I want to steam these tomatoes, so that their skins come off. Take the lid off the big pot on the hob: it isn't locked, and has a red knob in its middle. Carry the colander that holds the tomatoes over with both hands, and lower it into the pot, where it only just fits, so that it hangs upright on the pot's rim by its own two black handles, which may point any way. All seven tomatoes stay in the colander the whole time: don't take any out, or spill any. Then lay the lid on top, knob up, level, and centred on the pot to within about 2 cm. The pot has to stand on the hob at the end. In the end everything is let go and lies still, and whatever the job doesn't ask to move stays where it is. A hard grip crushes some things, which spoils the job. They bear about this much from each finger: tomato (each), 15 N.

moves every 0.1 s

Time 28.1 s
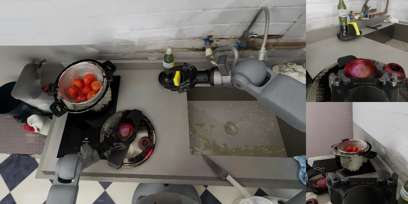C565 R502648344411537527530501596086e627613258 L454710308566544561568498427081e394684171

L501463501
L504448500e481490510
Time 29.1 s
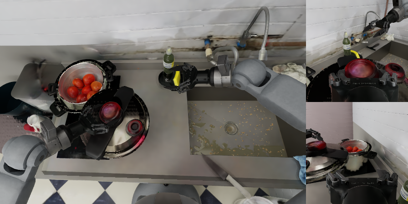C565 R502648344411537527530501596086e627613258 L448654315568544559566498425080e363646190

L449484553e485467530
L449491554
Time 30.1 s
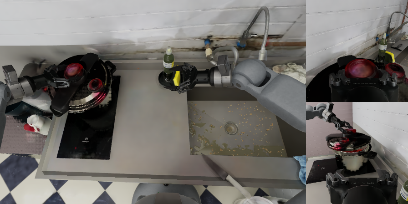C565 R502648344411537527530501596086e627613258 L404653363567544559567498426080e357628226

L476512523
L485519515
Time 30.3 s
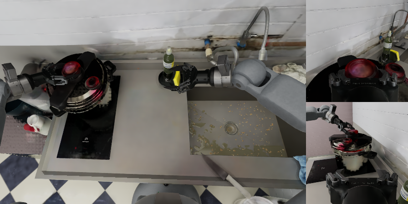C565 R501648344411537527530501596086e627613258 L399658367567544560567499426080e358627230

L495519506
L501515503
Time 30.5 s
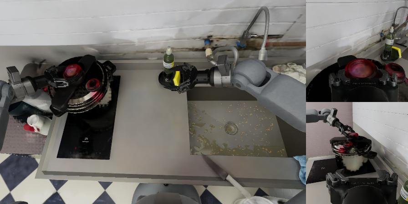C565 R501648344411537527530501596086e627613258 L398662367566545560568498426080e358627231

L503507502
L502503502
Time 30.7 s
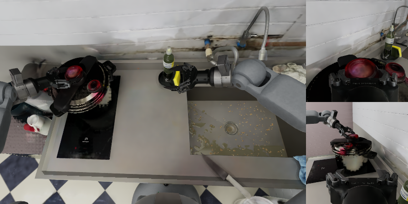C565 R501648344411537527530501596086e627613258 L398665368567544560567498426081e358627231

L502499502501500499523
L502498502500500499523
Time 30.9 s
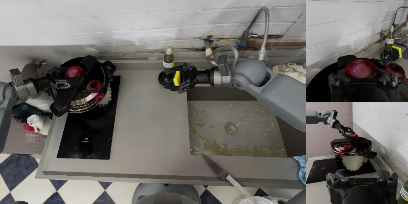C565 R501648344411537527530501596086e627613258 L398665368567543560567498426089e358627231

L502498501500500500520
L502499500500500500507
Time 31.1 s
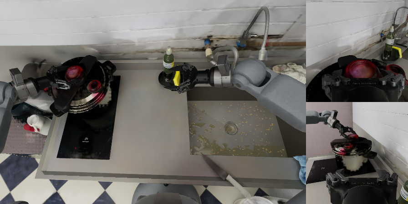C565 R501648344411537527530501596086e627613258 L398665368567543560568498426101e358627231

hold
hold
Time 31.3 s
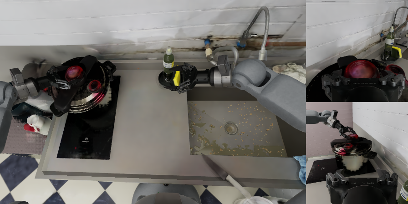C565 R501648344411537527530501596086e627613258 L399664368567543560567498426102e358627231

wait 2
L495496496
L490492491
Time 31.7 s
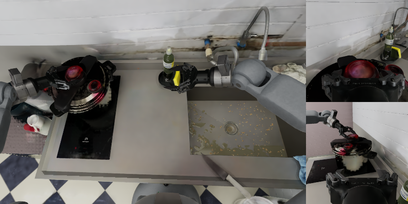C565 R501648344411537527530501596086e627613258 L398664367567543560567498426102e358627231

L483486485
L478483481
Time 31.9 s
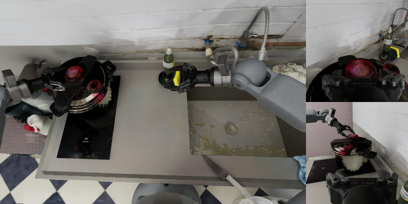C565 R501648344411537527530501596086e627613258 L395662364567543560567498426102e358628228

L473479477
L469477474
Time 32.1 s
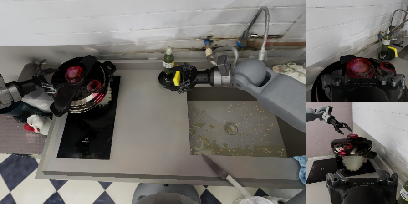C565 R501648344411537527530501596086e627613258 L389656358567543560567498426102e357629224

L470477475
L472480477
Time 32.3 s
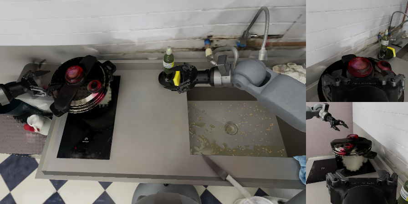C565 R501648344411537527530501596086e627613258 L383652352567543560567498426102e357630220

L479485482
L483488487
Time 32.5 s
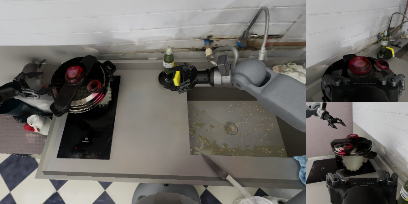C565 R501648344411537527530501596086e627613258 L379649349567543560567498426102e357631218

L492494494
L497498499
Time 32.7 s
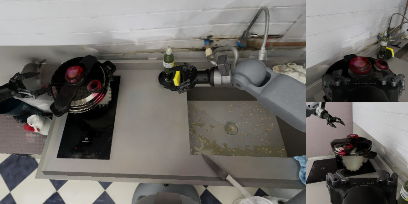C565 R501648344411537527530501596086e627613258 L377648348567543560568498426102e357631218

hold
hold
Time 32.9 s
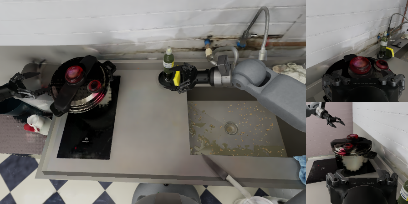C565 R501648344411537527530501596086e627613258 L377648348567543560568498426102e357631218

hold
hold
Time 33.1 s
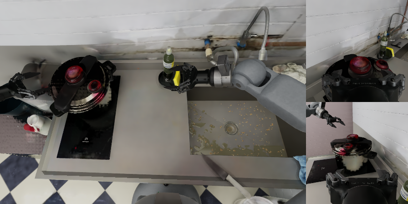C565 R501648344411537527530501596086e627613258 L377648348567543560568498426102e357631218

hold
hold
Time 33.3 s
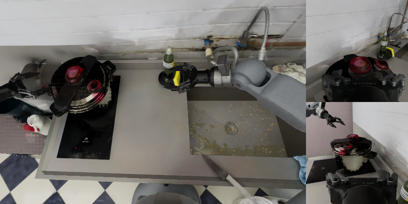C565 R501648344411537527530501596086e627613258 L377648348567543560568498426102e357631218

hold
hold
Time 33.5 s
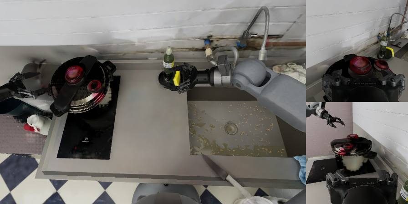C565 R501648344411537527530501596086e627613258 L377648348567543560568498426102e357631218

hold
hold
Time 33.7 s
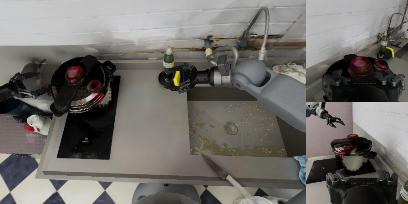C565 R501648344411537527530501596086e627613258 L377648348567543560568498426102e357631218

hold
hold
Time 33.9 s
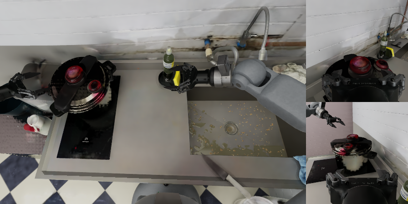C565 R501648344411537527530501596086e627613258 L377648348567543560568498426102e357631218

done
